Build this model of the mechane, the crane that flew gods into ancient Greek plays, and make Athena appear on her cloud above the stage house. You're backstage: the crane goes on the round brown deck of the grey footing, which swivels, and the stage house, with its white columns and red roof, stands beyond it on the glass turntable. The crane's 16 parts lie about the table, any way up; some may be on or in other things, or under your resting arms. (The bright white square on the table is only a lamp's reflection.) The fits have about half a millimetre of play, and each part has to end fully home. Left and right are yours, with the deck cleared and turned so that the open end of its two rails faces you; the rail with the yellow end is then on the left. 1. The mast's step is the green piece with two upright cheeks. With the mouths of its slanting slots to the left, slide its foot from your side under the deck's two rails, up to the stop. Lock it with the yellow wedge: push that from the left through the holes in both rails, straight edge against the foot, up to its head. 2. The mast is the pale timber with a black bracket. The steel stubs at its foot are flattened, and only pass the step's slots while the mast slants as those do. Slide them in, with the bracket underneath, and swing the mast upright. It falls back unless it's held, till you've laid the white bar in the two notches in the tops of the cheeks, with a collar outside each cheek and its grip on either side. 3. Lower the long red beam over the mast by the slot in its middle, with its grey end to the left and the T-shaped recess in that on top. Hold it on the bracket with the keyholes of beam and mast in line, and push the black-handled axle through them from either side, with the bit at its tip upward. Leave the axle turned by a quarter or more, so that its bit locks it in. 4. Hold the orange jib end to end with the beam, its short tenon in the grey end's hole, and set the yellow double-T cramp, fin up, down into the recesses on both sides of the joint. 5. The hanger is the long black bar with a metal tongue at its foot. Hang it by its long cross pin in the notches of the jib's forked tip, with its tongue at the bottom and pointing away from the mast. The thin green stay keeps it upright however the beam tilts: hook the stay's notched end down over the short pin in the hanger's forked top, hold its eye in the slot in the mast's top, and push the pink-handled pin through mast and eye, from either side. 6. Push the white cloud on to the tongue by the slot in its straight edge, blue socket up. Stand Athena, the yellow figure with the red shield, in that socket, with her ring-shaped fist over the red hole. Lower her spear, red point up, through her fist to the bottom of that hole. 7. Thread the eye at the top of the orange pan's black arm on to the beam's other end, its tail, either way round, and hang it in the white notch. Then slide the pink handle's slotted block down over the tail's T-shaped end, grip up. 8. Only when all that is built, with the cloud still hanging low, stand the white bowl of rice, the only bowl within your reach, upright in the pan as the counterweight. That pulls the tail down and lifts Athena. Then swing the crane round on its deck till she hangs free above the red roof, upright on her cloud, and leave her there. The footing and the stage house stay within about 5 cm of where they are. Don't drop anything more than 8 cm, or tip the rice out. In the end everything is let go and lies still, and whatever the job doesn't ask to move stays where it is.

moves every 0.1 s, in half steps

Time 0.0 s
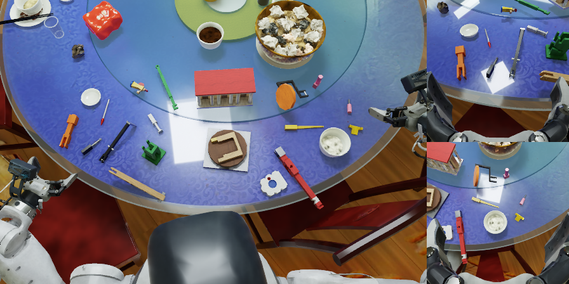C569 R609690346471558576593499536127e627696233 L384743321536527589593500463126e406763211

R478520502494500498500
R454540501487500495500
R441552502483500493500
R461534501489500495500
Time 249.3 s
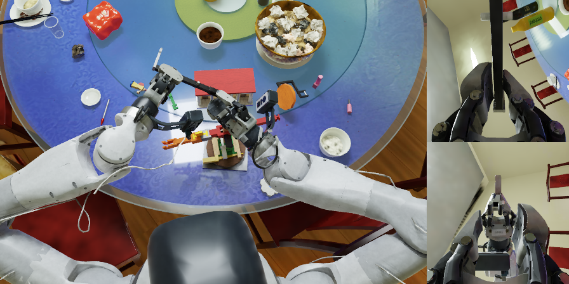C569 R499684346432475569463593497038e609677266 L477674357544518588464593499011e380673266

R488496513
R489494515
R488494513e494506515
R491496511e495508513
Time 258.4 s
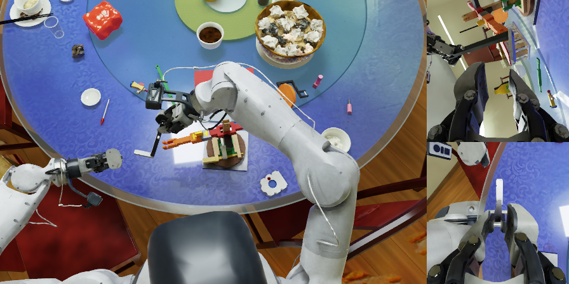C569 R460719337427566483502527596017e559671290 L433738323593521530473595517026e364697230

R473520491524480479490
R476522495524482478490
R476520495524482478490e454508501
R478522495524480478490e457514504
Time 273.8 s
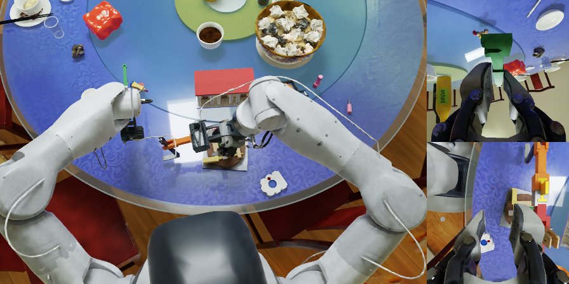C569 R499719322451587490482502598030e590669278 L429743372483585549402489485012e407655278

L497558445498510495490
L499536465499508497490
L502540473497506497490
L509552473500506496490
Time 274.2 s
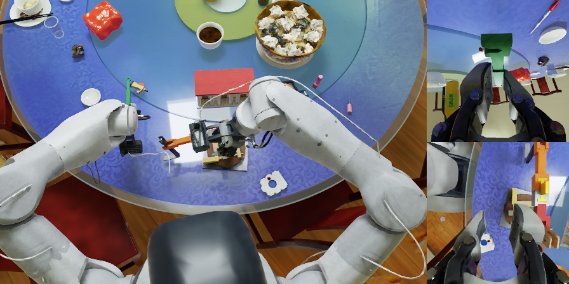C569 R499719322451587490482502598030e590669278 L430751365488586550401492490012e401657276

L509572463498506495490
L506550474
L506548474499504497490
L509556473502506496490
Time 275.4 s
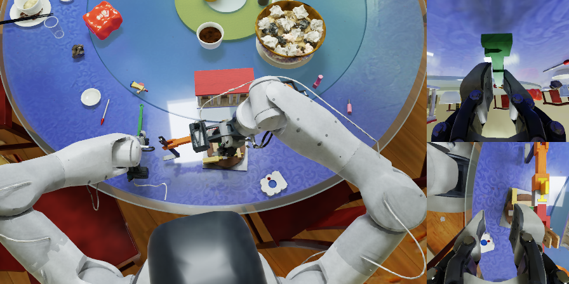C569 R499719322451587490482502598030e590669278 L434776353498586551400498499012e394668279

L502518490
L499516491
L499516491
L499514493
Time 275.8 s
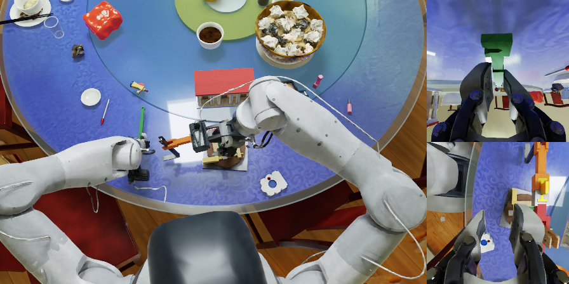C569 R499719322451587490482502598030e590669278 L434778352499586551400499499012e394670280

L500514494
L500510496
L500504496
hold
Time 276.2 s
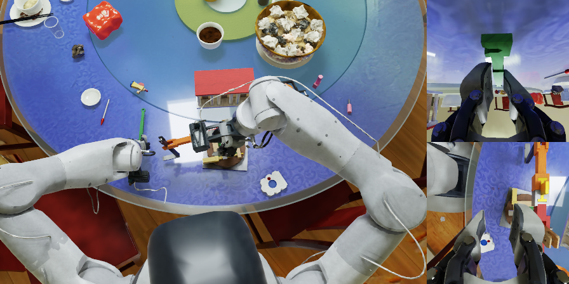C569 R499719322451587490482502598030e590669278 L434779351499586551400499499012e394670280

hold
hold
L500506500
L500512500
L500514500
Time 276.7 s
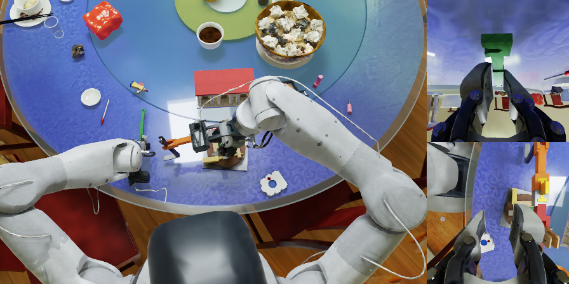C569 R499719322451587490482502598030e590669278 L434781351499586551400499499012e394671281

L500512500
L502512501
L502512501
L502512501
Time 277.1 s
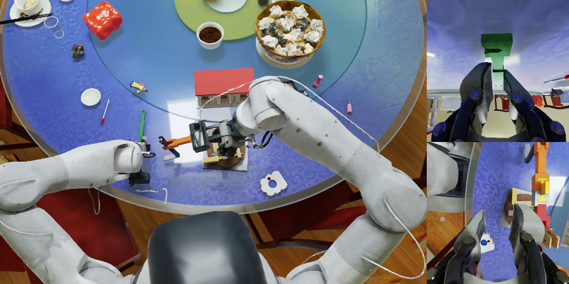C569 R499719322451587490482502598030e590669278 L434783351499586551400499499012e394672282

L502512501
L502512501
L502506501
hold
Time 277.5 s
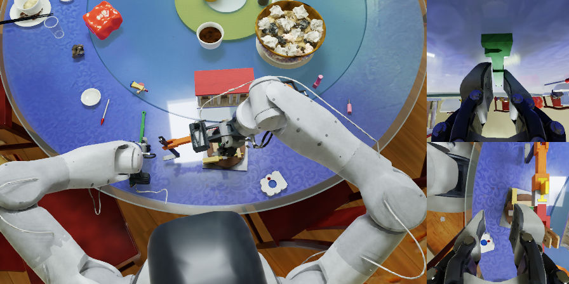C569 R499719322451587490482502598030e590669278 L434784351499586551400499499012e394673282

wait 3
L502500501500502500516
L502500501500500500516
L500500500500500500513
hold
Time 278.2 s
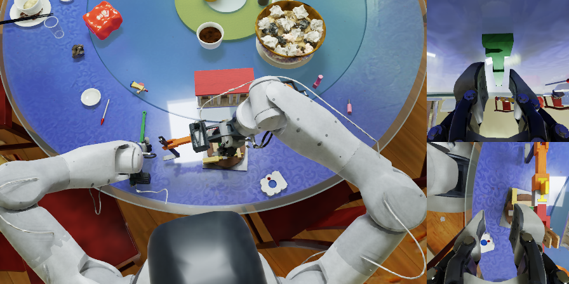C569 R499719322451587490482502598030e590669278 L434784351499586551400499499027e394673282

hold
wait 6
L500482489
L500464478
L502454475
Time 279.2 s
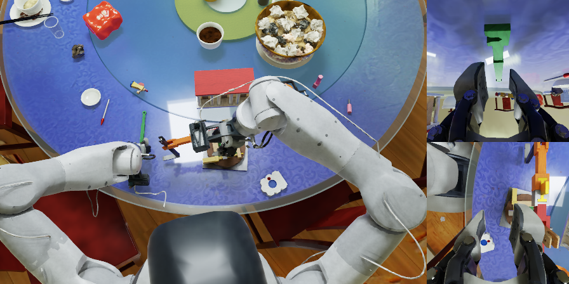C569 R499719322451587490482502598030e590669278 L434780348499586551400499500027e393670280

L502454475
L500472489487500499509
L498490504475500498508
L498494516480500501505
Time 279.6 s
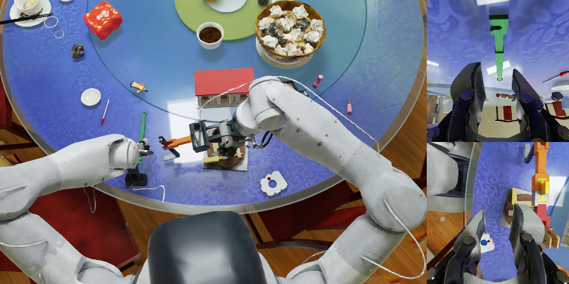C569 R499719322451587490482502598030e590669278 L435776346500592540400500500034e394666277

L498494516480500501500
L499496513475500498500
L498494516480500501500
L499496513491500501500
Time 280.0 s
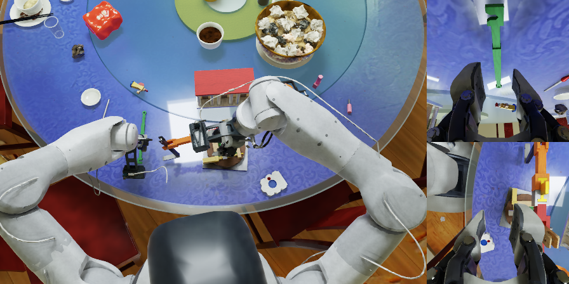C569 R499719322451587490482502598030e590669278 L434775348500597526400500501034e399665281

L502498505
hold
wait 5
L502518505
L503530510
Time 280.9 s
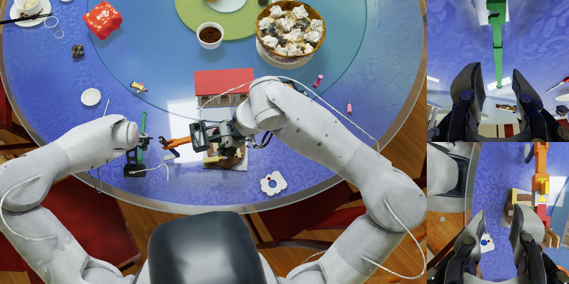C569 R499719322451587490482502598030e590669278 L434777349500597526400500501034e400665282

L501532507
L500520504
L500516504
L500514504
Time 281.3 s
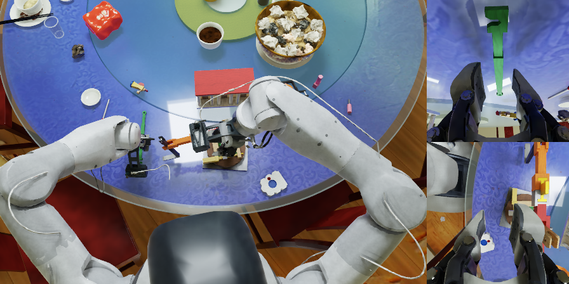C569 R499719322451587490482502598030e590669278 L434781350500597525400500501034e401668284

L500514504
L500514504
L501508503
L501508503
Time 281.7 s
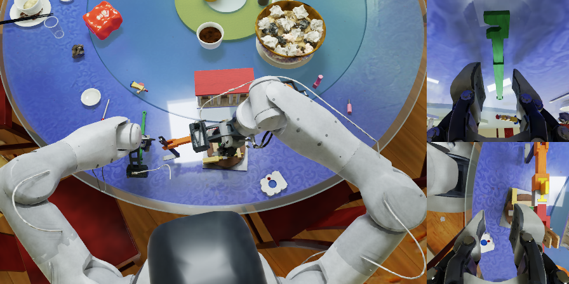C569 R499719322451587490482502598030e590669278 L435784351500597525400500501034e402670286

L500510504
L498512504
L499506502503500499465
L499502502503500499465
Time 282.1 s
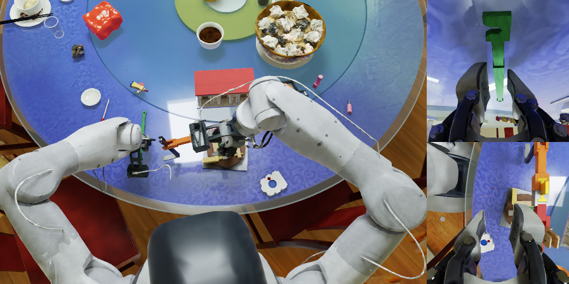C569 R499719322451587490482502598031e590669278 L435785351501596526400501501017e402671286

L501500498500500500479
L500500500500500500489
L500500500500500500489
L500500500500500500489
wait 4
L500478500
L500456500
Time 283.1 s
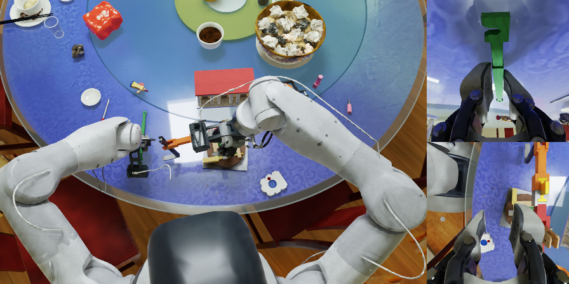C569 R499719322451587490482502598031e590669278 L435783351501597526400501501012e401670285

L498442504
L499442502
L497476501
L496506500
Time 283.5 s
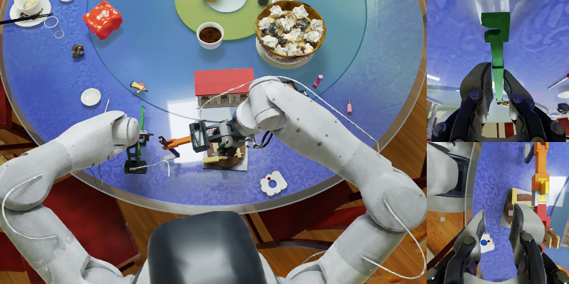C569 R499719322451587490482502598031e590669278 L435775351501596526400501501012e401665282

L494520498
L496518498
L496516500
L496514500
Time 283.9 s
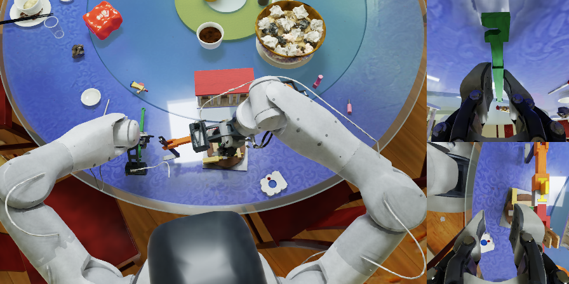C569 R499719322451587490482502598031e590669278 L435778351501597526400501500012e401667283

L496514500
L496514498
L498510499
L498504499
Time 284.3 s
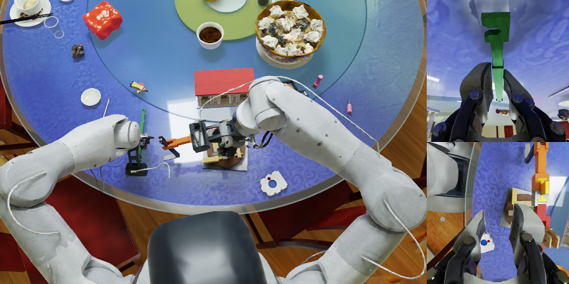C569 R499719322451587490482502598031e590669278 L435780351501597526400501500012e401668284

hold
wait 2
L497506501
L497510501
L498512499
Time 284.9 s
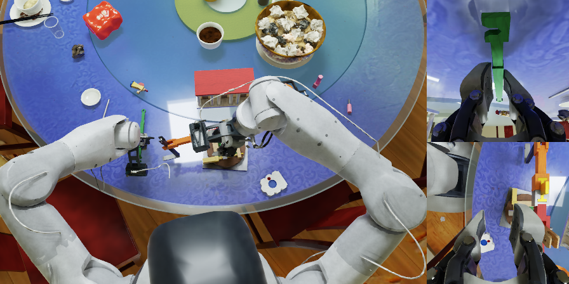C569 R499719322451587490482502598031e590669278 L434781351501596526400501500012e401669285

L498512499501500503490
L498514499
L499512497
L498512499
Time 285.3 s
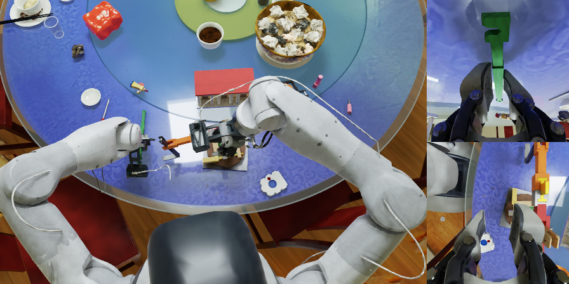C569 R499719322451587490482502598031e590669278 L434783351500596527400500500012e401670285

L499512502
L500512500
L500506500
hold
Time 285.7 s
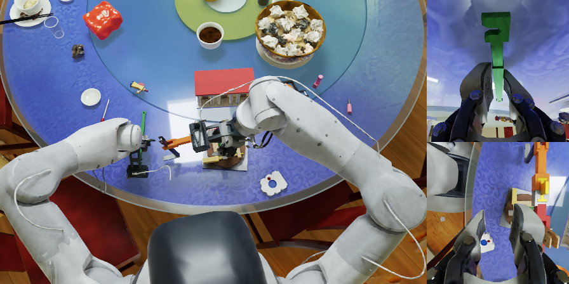C569 R499719322451587490482502598031e590669278 L434785351500596527400500500012e402671286

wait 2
L500502500499500502516
L500502500499500502516
L501500498500500500513
hold
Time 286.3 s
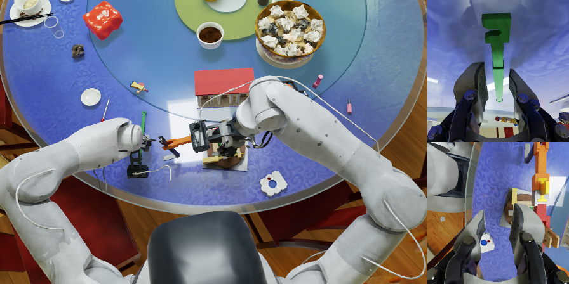C569 R499719322451587490482502598031e590669278 L434785351499596527400499501026e402671286

hold
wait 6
L500480496
L500460489
L501450487
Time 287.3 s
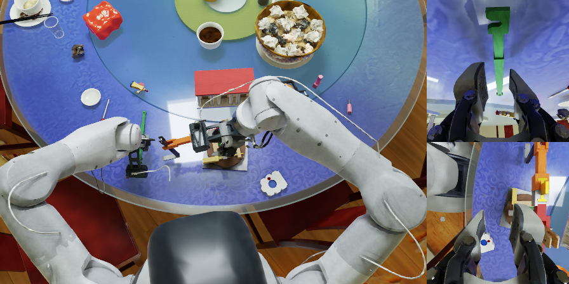C569 R499719322451587490482502598031e590669278 L434780350500596527400499500027e401668284

L499450487
L499470491500500500508
L497490497498500499508
L497502497498500499505
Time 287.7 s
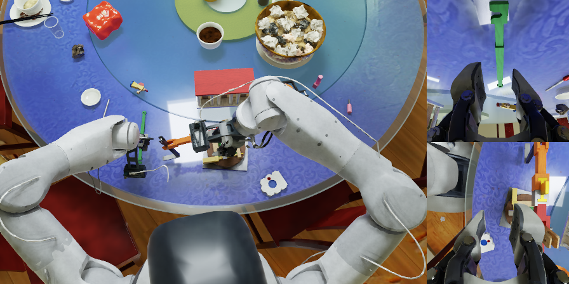C569 R499719322451587490482502598031e590669278 L435775348500597526400500501034e400665281

hold
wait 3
L498518504
L499530508
L499532508
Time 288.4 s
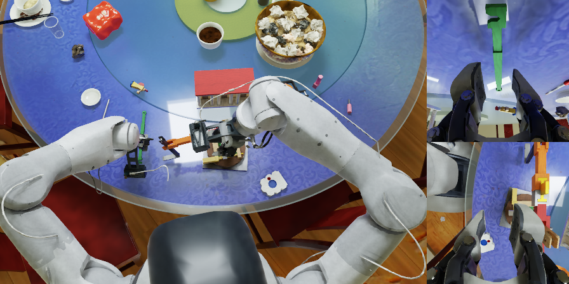C569 R499719322451587490482502598031e590669278 L434779349500596526400500500034e400666282

L500520506
L502516505
L502514505
L503514503
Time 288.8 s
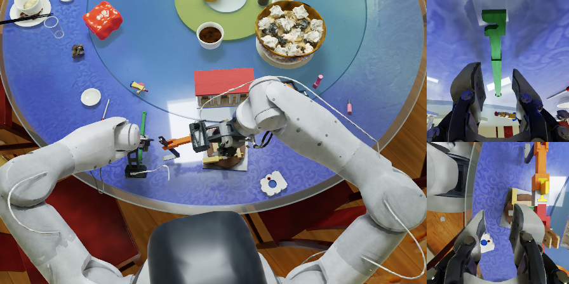C569 R499719322451587490482502598031e590669278 L434782350500597526400500500034e401669284

L502512505
L503508503
L503508503
L504510506
